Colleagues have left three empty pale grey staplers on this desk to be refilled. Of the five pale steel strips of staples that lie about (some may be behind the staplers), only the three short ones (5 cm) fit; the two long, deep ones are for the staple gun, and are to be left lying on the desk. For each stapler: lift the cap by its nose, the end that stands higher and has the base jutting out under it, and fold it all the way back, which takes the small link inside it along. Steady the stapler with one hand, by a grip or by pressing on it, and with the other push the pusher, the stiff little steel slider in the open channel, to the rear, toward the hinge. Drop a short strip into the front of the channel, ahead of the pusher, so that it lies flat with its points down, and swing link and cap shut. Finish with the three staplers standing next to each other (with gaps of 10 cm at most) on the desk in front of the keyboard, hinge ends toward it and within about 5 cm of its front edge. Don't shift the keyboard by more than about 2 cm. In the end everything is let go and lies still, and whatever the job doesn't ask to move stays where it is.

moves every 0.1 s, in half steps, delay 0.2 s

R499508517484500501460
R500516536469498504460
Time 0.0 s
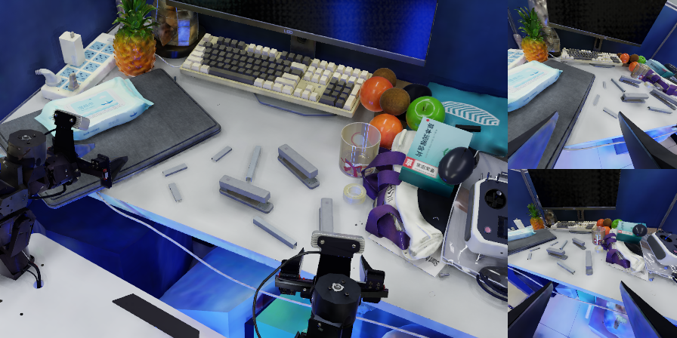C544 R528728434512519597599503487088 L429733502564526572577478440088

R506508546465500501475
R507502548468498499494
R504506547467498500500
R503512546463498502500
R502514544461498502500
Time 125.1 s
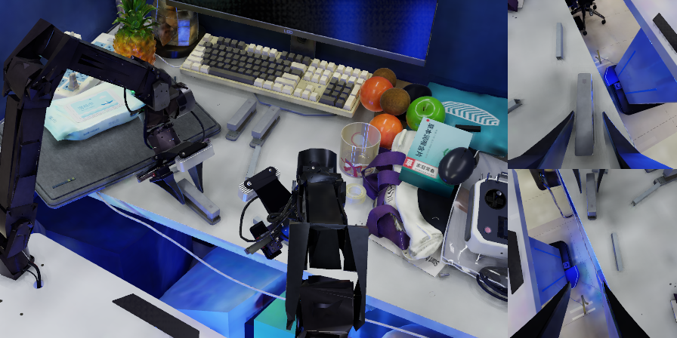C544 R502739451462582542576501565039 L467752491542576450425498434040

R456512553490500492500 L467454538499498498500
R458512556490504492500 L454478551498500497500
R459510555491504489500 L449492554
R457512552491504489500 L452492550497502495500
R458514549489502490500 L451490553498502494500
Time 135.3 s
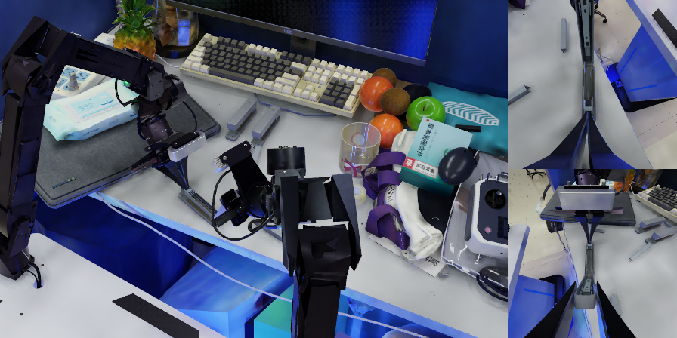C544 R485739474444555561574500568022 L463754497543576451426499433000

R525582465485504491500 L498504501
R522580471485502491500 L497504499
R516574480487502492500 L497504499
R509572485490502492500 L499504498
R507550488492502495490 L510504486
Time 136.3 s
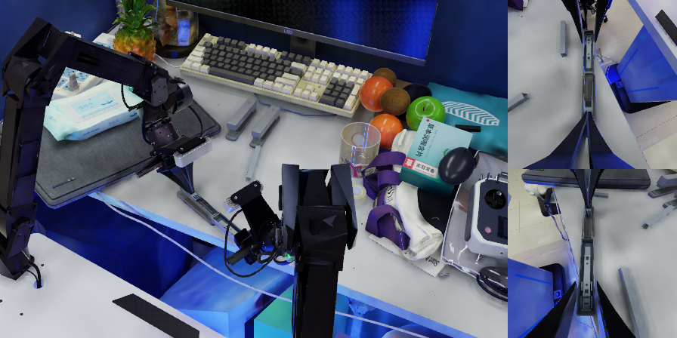C544 R490758468448563558574500567022 L468754492543576452426500433000

R505518490493502497490 L528506465
R505516490493502497490 L528506465
R505514490493502497490 L516506477
R503514491493502497490 L505504490
R505502490481502486490 L505500490
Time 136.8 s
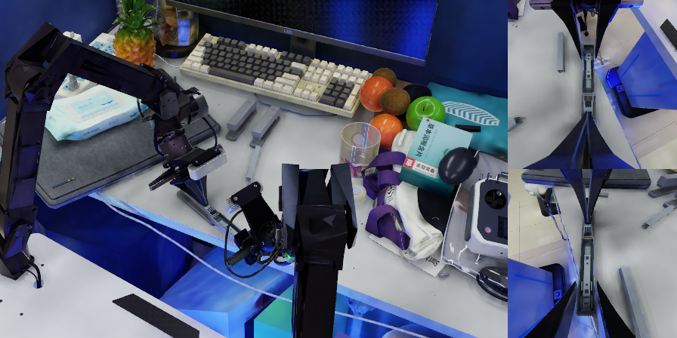C544 R490758468448562558574500567022 L474755486543577452426500433000

R504490488469502475490 L507496488
R504482488463502469490 L507492486
R504480488462502470490 L509488485
R504490488475500480514 L505470490497498499500
R504500488487500492512 L501454494497492499500
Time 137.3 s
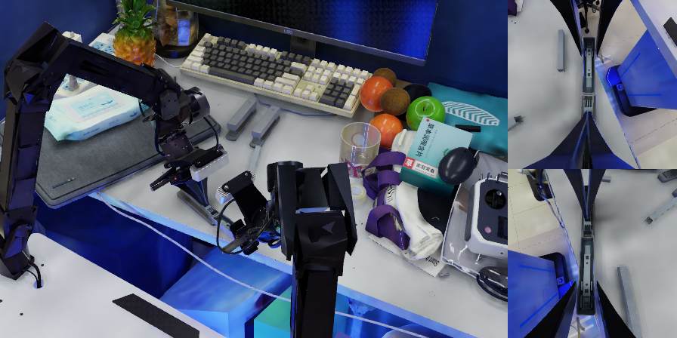C544 R490754468460580544575500567022 L474755486541579454426499432000

R507488486504500507508 L493456512497478499500
R512464490519500519500 L490468525499466498500
R519458485532498527500 L489480524501460502500
R521460481540496532500 L498480516501460502500
R515476486536494529500 L502480513500460500526
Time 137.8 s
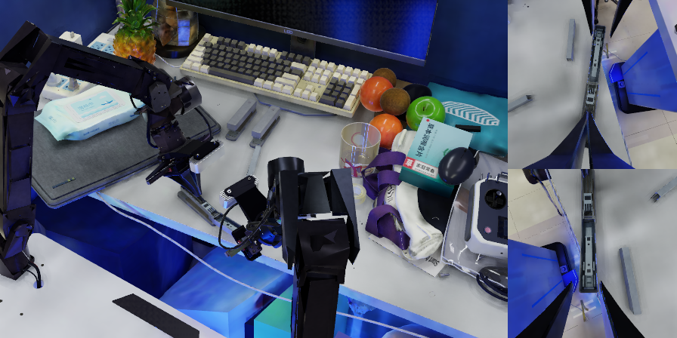C544 R495755461461581544576502564033 L469752491543584467441499419000

R507486496532494524500 L501482516498460501526
R497484507524494515500 L498482518498462501518
R493476514517494508500 L497482521498462501500
R490474518513494506467 L496482519498460504500
R492478513510494505467 L495484522498460504500
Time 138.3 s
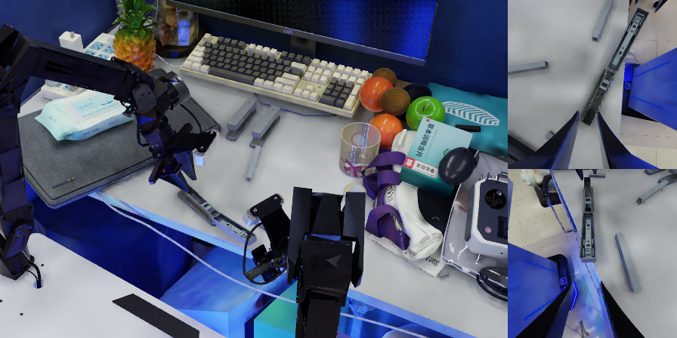C544 R499755456452569554576503564033 L465752498543589487470500404026

R492478513510494505481 L494484520497460502500
R492478513510496505500 L494486520497462502500
R493482512508498505500 L496486519495462503500
R497488507 L496486519494462502500
R498494504 L498486518492460503500
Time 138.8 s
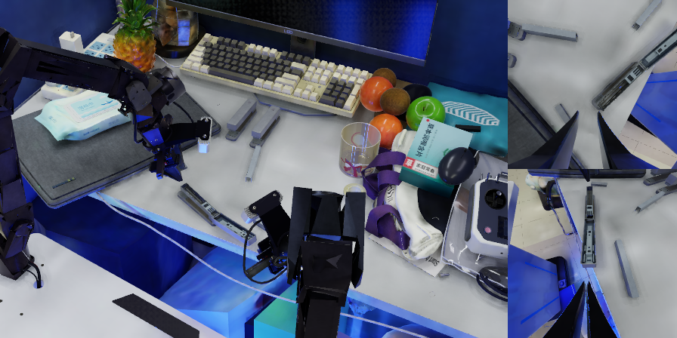C544 R498754458449566556575502566000 L460752506535594503503502400026

L497488514491460504500
L499490513491460504500
L498494511491460504500
L499498510491470501500
L502500506491480497500
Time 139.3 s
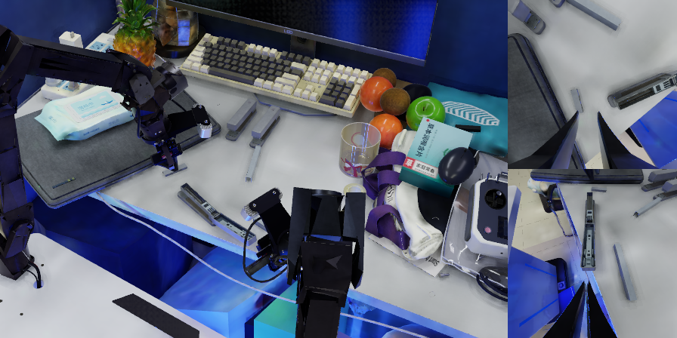C544 R498753458449565556575502566000 L457751512523596512536503407026

L505500504492488495500
L508498502494490494500
L510498501494492494500
L510498501493492493500
L508498502493492493500
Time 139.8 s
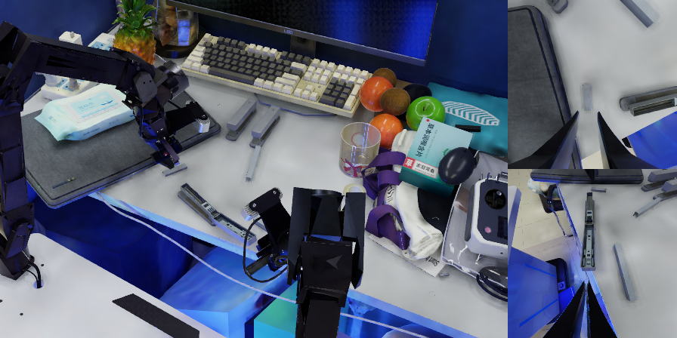C544 R498753458449565556575502566000 L454753516518597514548504413026

L512496500493496493500
L516492495495500492500
L518492491495502492500
L517490489495502492500
L517490489495502492500
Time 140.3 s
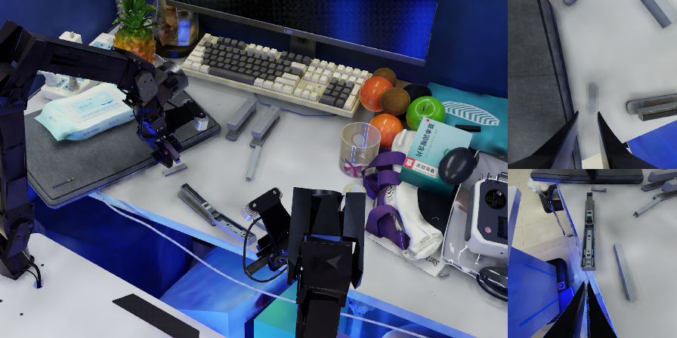C544 R498753458449565556575502566000 L453755517516598514552503415026

L518490488495502492500
L515492490496502493500
L510494493497502495500
L505496497
L503496498
hold
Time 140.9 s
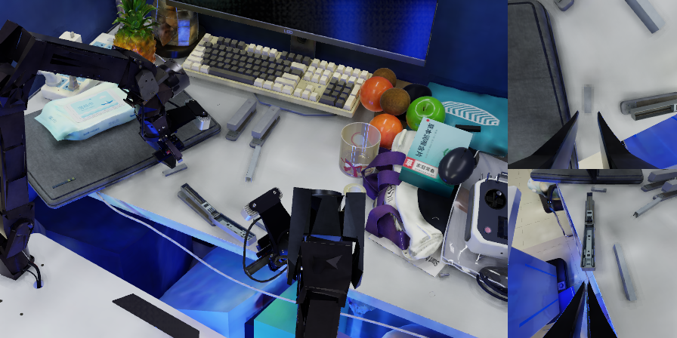C544 R498753458449565556575502566000 L455754516519598511552500414026

hold
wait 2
L506520506500504500500
L512540511500510500500
L511540510502508499500
L503528505
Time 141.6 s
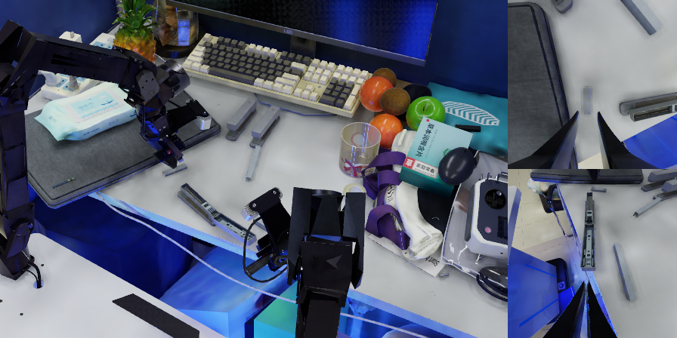C544 R498753458449565556575502566000 L456756517520597510550499413026

L501520504
L499522503
L498516501
L498510501
L498506501498500501482
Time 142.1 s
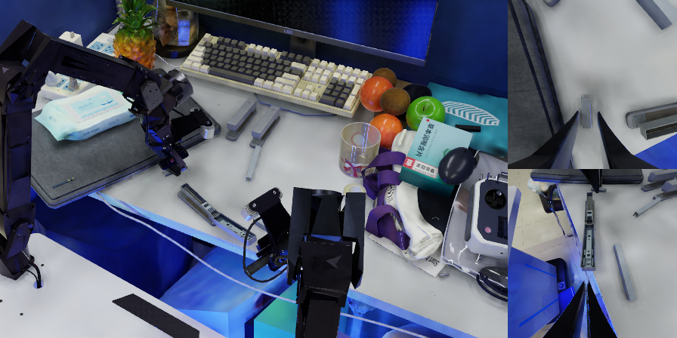C544 R498753458449565556575502566000 L457761517521597511548499413026

L498506501498500501482
L498506501498500501491
L496506501
L496506501
L497506499
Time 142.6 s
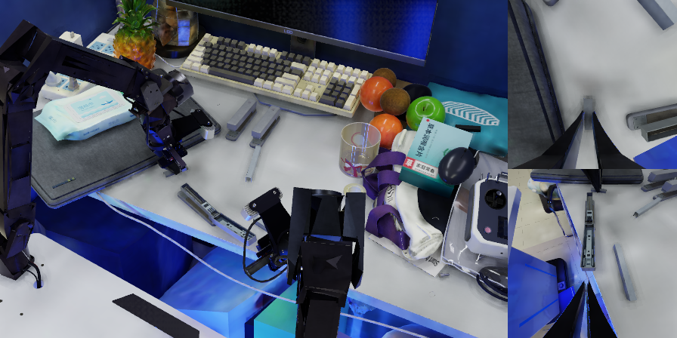C544 R498753458449565556575502566000 L457761517521597510548499413012

L497484499501500502505
L497464499
L498448501
L501440502
L499462498
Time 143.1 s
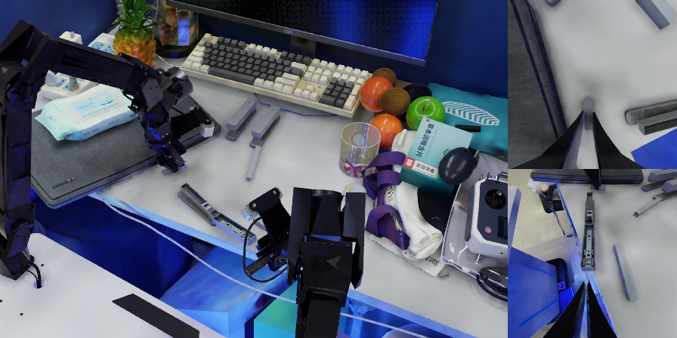C544 R498753458449565556575502566000 L457756517520597510548499413012

L498482497
L499494498
L502492499
L503494501
L501496502
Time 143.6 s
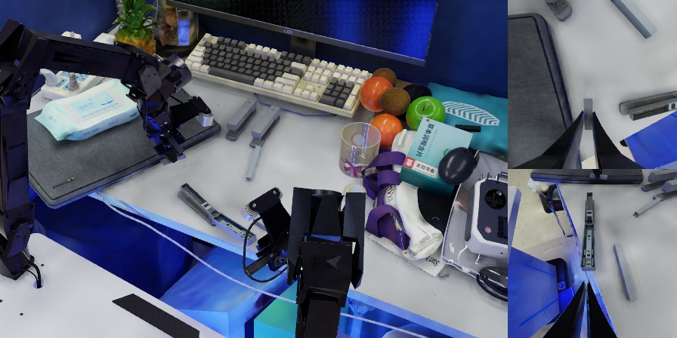C544 R498753458449565556575502566000 L456752517520597510549499413012

hold
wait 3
L505498490498516497500
L510496479498534494500
L515494471496544493500
L515496469496548493500
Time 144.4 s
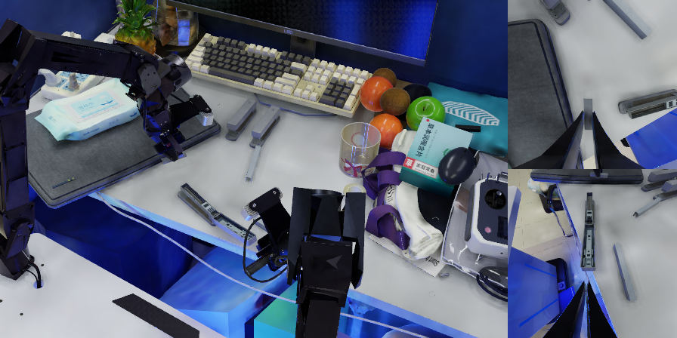C544 R498753458449565556575502566000 L457751516523597509541499409011

L514496467493548493500
L514494467493548493500
L514494467493548493500
L514496467493548493500
L516498466491548494500
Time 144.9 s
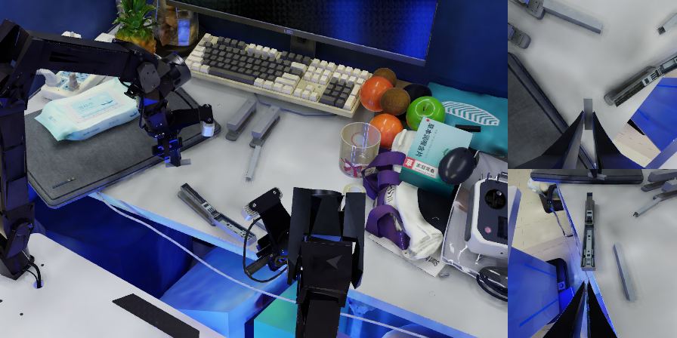C544 R498753458449565556575502566000 L460749510528596497506495400012

L515498464490548495500
L512498464490548495500
L510498465490548495500
L512496464488546496500
L512496464488546496500
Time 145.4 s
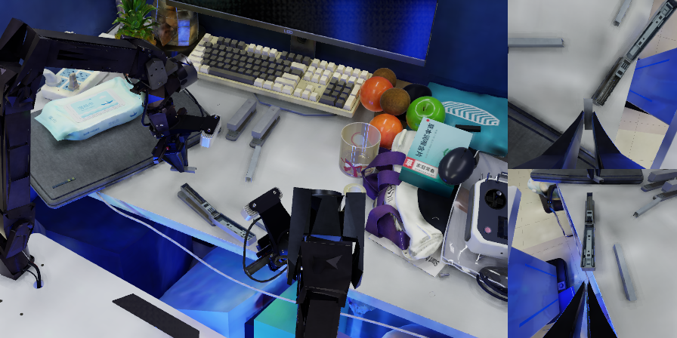C544 R498753458449565556575502566000 L463748504528594482470490405012

L511496462486548497500
L509496463486548497500
L508498461486546497500
L506498465487542499500
L504498473490530499500
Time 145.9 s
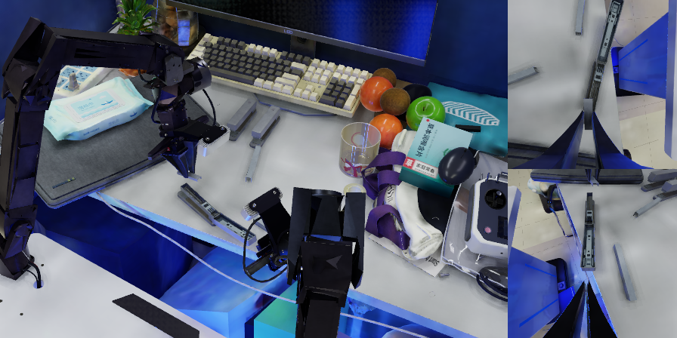C544 R498753458449565556575502566000 L466747497520592467438486423012

L501506480490518499500
L499512484492510498500
L500516486493508500500
L503516486493508500500
L503516486493508500500
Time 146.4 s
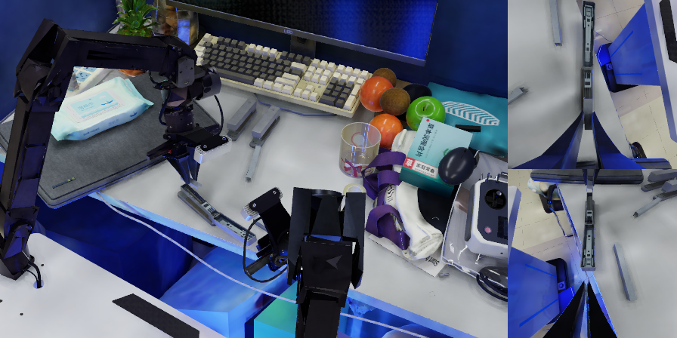C544 R498753458449565556575502566000 L466748495514591461427484434012

L502510489494506499500
L502504492494504499500
L502502492494502499500
L502502492
L502502492
